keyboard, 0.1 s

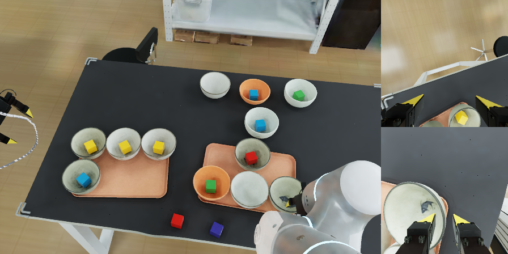R 287 881 329, -1 96 27, 4 27 -96, 24. L -502 766 542, 10 97 24, 37 -26 89, 84. Camera 940, 0 82 58, 100 0 0

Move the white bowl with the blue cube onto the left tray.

R> r6 s2
